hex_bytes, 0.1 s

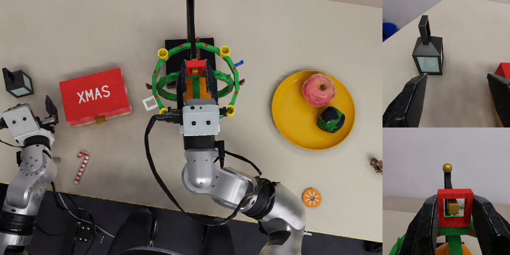R 7 534 229, -5 -17 98, 100 0 5, 30. L -341 751 236, -30 35 89, 95 0 31, 58. Camera 828, 0 97 24, 100 0 0

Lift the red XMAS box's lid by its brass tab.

7CD7FD7F88027F67FFFFF7FD8757887FC7F17F5568
